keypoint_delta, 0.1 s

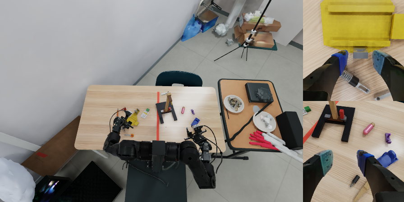R 270 1154 381, -33 47 82, 93 0 38, 33. L -201 1302 468, 18 94 30, 84 1 -54, 35. Camera 1328, 0 89 46, 100 0 0

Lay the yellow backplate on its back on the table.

R500500500495500498504500502 L501503501471501519529501481
